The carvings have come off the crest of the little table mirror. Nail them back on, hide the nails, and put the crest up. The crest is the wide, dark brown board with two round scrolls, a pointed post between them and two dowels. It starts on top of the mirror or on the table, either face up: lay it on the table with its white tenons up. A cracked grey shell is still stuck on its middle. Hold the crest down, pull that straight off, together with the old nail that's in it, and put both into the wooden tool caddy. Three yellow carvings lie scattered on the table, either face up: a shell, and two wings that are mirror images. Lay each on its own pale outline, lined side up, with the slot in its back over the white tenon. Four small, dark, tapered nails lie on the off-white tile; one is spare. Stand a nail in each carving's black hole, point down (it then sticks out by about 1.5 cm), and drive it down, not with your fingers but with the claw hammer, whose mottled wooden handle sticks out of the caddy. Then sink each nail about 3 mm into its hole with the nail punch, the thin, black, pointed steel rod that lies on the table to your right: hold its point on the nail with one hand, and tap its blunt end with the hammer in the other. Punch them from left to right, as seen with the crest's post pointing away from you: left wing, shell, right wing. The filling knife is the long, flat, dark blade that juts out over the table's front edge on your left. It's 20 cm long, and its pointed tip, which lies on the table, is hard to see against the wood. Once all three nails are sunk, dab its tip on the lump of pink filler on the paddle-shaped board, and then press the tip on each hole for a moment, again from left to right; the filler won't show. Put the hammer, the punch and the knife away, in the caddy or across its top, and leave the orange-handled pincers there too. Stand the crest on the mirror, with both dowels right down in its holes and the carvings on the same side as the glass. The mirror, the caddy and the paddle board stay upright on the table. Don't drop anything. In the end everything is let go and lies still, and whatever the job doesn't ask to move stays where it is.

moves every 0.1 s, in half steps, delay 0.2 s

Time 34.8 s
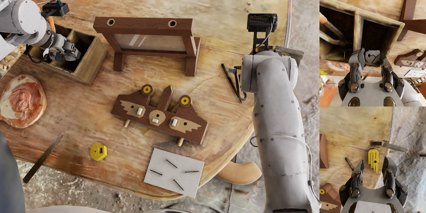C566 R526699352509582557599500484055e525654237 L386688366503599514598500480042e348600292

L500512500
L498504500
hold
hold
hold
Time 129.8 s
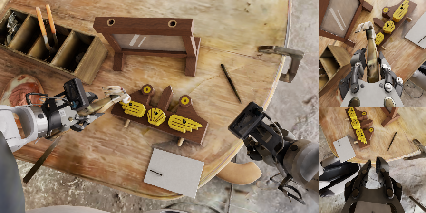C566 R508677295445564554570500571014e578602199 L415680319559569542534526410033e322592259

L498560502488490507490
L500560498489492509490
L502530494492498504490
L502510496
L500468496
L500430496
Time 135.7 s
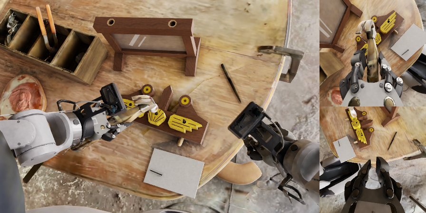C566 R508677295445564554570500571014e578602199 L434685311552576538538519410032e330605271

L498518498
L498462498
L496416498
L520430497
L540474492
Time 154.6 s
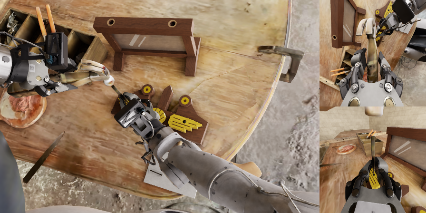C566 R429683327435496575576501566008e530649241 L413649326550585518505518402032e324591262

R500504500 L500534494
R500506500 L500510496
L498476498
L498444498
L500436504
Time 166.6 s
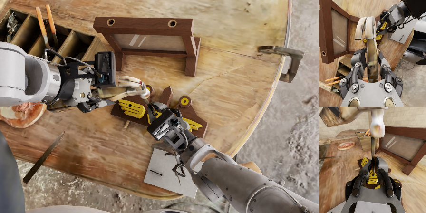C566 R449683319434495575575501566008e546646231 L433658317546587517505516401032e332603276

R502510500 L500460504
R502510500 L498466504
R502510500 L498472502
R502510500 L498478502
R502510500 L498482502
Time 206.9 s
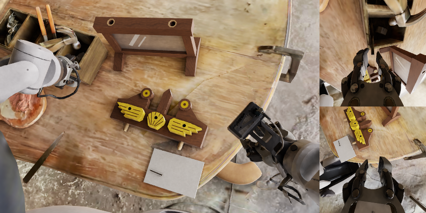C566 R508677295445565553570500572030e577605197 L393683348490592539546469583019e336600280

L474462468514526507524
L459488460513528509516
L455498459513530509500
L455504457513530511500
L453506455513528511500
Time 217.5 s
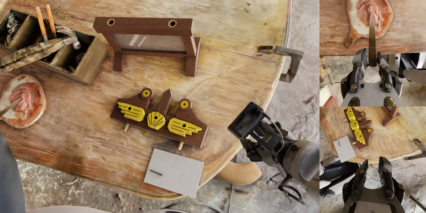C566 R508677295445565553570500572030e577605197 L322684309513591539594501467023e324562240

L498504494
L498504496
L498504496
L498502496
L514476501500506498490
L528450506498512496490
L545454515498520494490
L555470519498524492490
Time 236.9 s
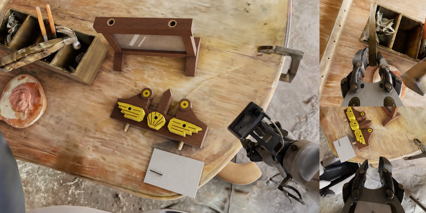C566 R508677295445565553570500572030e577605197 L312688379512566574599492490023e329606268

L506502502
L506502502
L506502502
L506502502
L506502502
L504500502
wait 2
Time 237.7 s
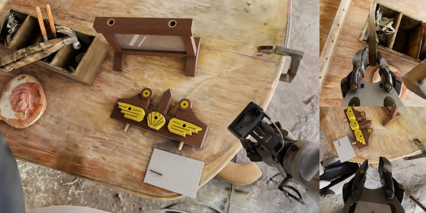C566 R508677295445565553570500572030e577605197 L313688379513566574599492490023e329607269

hold
L502500500500500500514
L502500500500500500513
L500500500500500500511
hold
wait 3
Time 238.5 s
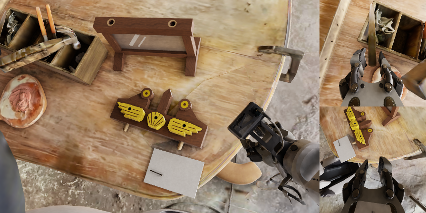C566 R508677295445565553570500572030e577605197 L313688379513566574599492490034e328605267

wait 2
L501462484
L502426470498500498500
L523422477494502492506
L549440489489504489506
L568452502487506487500
L566456506487504487500
L569458508487504487500
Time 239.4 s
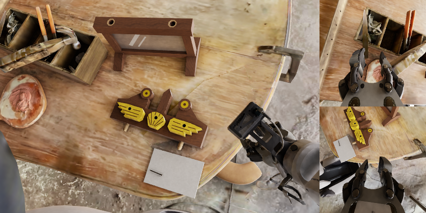C566 R508677295445565553570500572030e577605197 L321674374519571568598485489040e324596262

L546470505493502490500
L540472506496502492500
L546476501490504493500
L558468502489504491500
L562470502491504491500
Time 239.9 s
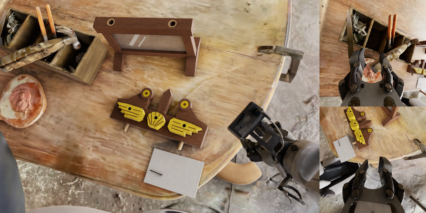C566 R508677295445565553570500572030e577605197 L333668374526576560596476489040e324595263

L562476498492506493500
L560478496492506495500
L562478494492506495500
L562480492492506496500
L568482490492506498500
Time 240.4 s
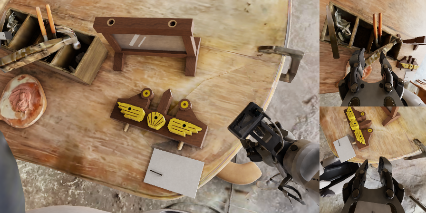C566 R508677295445565553570500572030e577605197 L346663373532579552595470488040e325595264

L575484485492508500500
L577484483492508500500
L553488489494506498500
L553490487496506500500
L561490482494506502500
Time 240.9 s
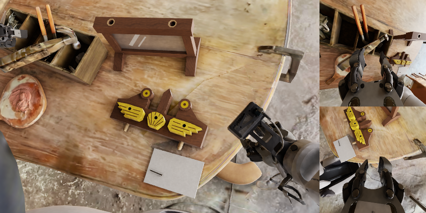C566 R508677295445565553570500572030e577605197 L362660370534583544594468486040e326595266

L579488477492512502500
L553490487494508502500e507518512
L553492487496506502500e509520511
L561498478494506502500
L577496473492510502500
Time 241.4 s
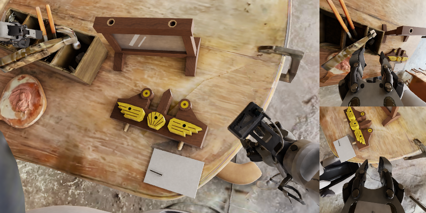C566 R508677295445565553570500572030e577605197 L375658366534586537594470483040e327597269

L551496485496506502500
L547496487498506502500
L549500483496506504500
L569502476494508504500
L573504475494508506500
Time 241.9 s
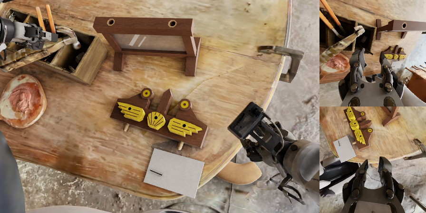C566 R508677295445565553570500572030e577605197 L388657361533589531594472480040e330601272

L575504473494508506500
L551502481496506504500
L551504481498506504500
L559508478496506506500
L576512469496510506500
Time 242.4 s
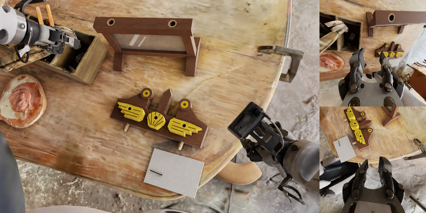C566 R508677295445565553570500572030e577605197 L404659356529592526595477478040e336604279

L551506481498506506500
L543508481498506506500
L547510483498504506500
L557514476496506506500
L557516476496508506500
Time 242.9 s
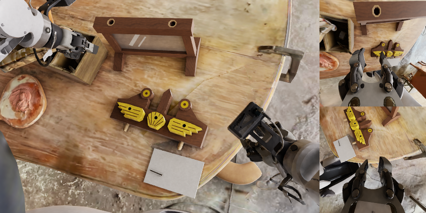C566 R508677295445565553570500572030e577605197 L417661350525594522595482474040e342607285

L555520477498506506500
L553524477498506506500
L549526475498506506500e532496524
L547530475498504508500e534494524
L543534477498504508500
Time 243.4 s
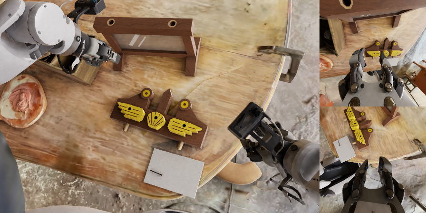C566 R508677295445565553570500572030e577605197 L430667344520596519594486470040e351609291

L543536477498506506500
L537540480498504506500
L535544478498504506500
L533548478498502506500
L531550478498502506500
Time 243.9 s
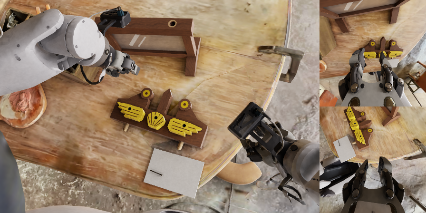C566 R508677295445565553570500572030e577605197 L439674340516597518594491467040e358611295

L531556476498504506500
L532562474500504506500
L532562474500502506500
L523544479
L517536483498502504500
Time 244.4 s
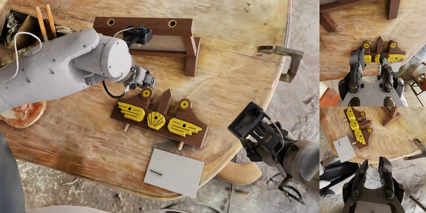C566 R508677295445565553570500572030e577605197 L448688335511598517594496465040e367617297

L517534487
L517532487498502504500
L513526489
L509522491
L507518492500500502500
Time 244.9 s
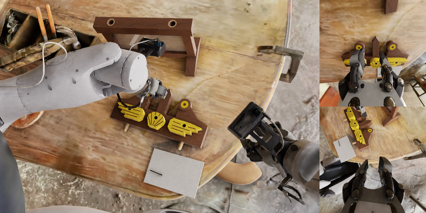C566 R508677295445565553570500572030e577605197 L453697331508598516593498464040e373621297

L506516494
L508514496
L506514496500502502500
L508514494
L506510494
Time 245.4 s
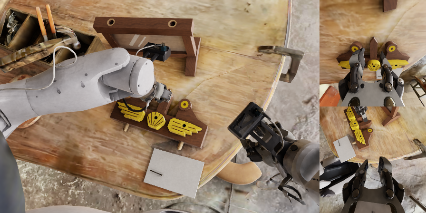C566 R508677295445565553570500572030e577605197 L454700330507598516593499464040e375623296

L502506498
hold
hold
hold
hold
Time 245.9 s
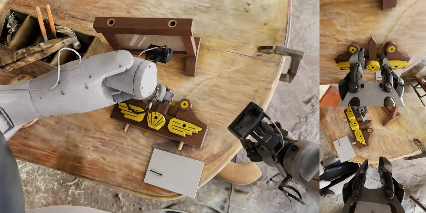C566 R508677295445565553570500572030e577605197 L455701329507598516593500463040e377624296

L500516498
L500528498
L500526498
L500522500
L500520500
L498518498
L500514500
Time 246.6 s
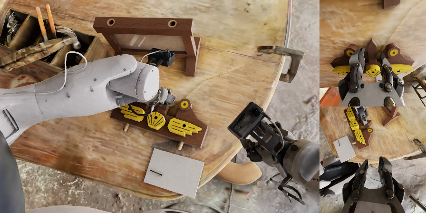C566 R508677295445565553570500572030e577605197 L455707329507598516593500463040e378627295

L500514500e505518490
L500514500e505520488
L502516496
L502508498
hold
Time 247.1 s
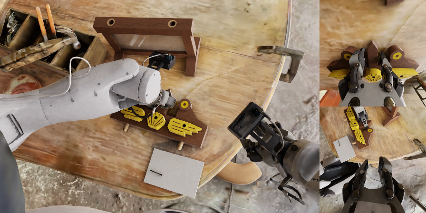C566 R508677295445565553570500572030e577605197 L455711329506598516593500463040e378630293

hold
L500498502500500500460
L500498502500500500460
L500500502500500500472
L500500500500500500472
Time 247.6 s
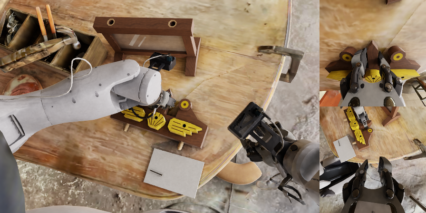C566 R508677295445565553570500572030e577605197 L455711329506598516593500463028e378630293

L500500500500500500472
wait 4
L500484502512500497490
L500470502524500493490
L500456494529502488490
L499450488531502486490
L500442492533500484490e452556437
L500442492533500484490
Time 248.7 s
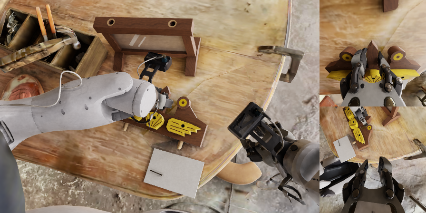C566 R508677295445565553570500572030e577605197 L455704329513592536593502463028e371633289

L496428504531498484490
L495412522529496484490
L495396542531494484490
L495394544533496486490
L495394546533496486490
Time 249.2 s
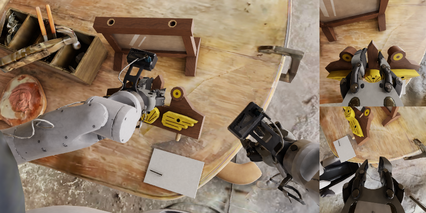C566 R508677295445565553570500572030e577605197 L454684333522576561594501465028e363641277

L493394549535494486490e493516476
L493398551537494486490e500522470
L495406546535494484490
L495410548535494486490
L493410551535494488490e514526473
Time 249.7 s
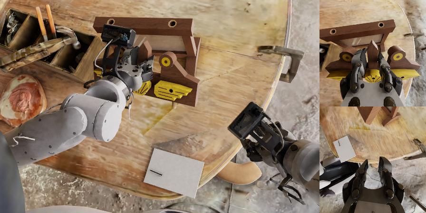C566 R508677295445565553570500572030e577605197 L452660346526551582595500469028e361644272

L493414551537494488490e524536464
L489424551535492488490
L489430551535492490490
L491430553537492490490e536528474
L491438551535492490490e546534467
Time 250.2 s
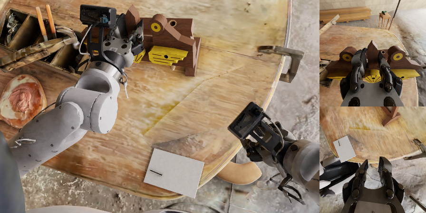C566 R508677295445565553570500572030e577605197 L450640359525520595597500474028e365649267

L487450551533492490490
L487462547532492492490
L490474539528492494490
L496480530522496497490e537514488
L497484518512498497490e529514486
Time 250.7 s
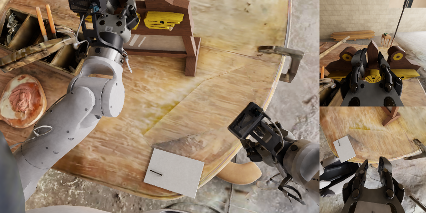C566 R508677295445565553570500572030e577605197 L448630370520490598598501480028e373654263

L492500506506496496490
L496506502
L500510502
L500504502
L500504500
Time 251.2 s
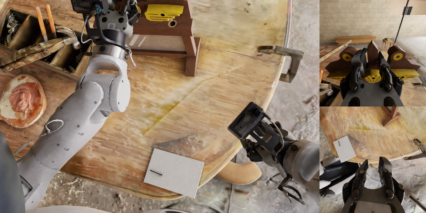C566 R508677295445565553570500572030e577605197 L448632373518485597598500482028e377656260

L498504500504500500490e511508487
L498504500e513508485
hold
L498492500
L500488500
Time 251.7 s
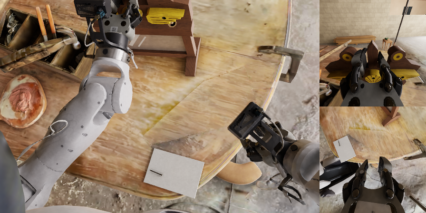C566 R508677295445565553570500572030e577605197 L448635373518485597598501482028e379657259

L500488500
L500488500
L500488500
L500490500
L500492500
L500494498
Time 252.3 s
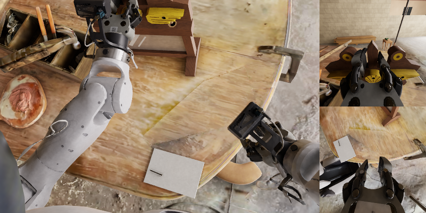C566 R508677295445565553570500572030e577605197 L448634373518484597598501482028e379657258

L500496498
hold
hold
hold
L498508500
